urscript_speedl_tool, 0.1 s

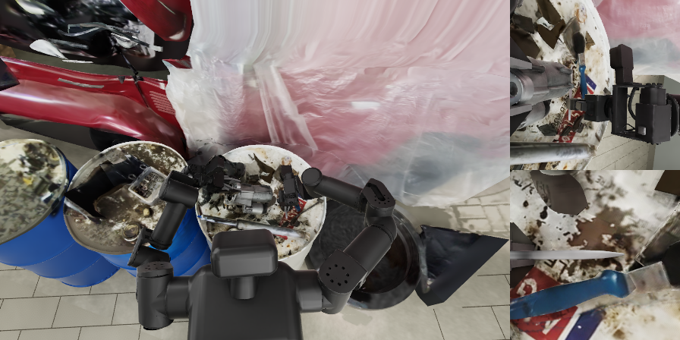R 129 1162 532, 0 100 0, 100 0 4, 8. L -83 1009 558, 81 58 7, 9 0 -100, 36. Camera 1176, -1 85 53, 100 1 0

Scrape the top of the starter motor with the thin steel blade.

speedl(in_tool([0.001, 0.000, -0.009, 0.00, 0.00, 0.00]), a=5) # right
rq_move(205) # right
speedl(in_tool([-0.003, 0.000, 0.003, 0.00, 0.00, 0.00]), a=5) # left
rq_move(116) # left
